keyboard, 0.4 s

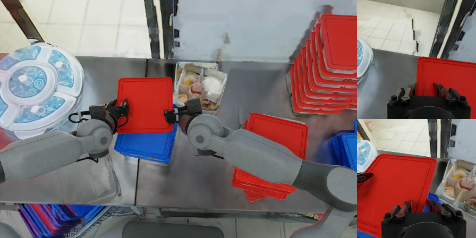R -31 997 479, -36 74 57, 92 17 35, 33. L -208 1000 520, 7 64 77, 99 -16 4, 38. Camera 1261, 0 91 41, 100 0 0

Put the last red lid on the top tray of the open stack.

R> d15 f6 w10 k1 e2 l1 x2 L> d17 f5 w14 e1 x2
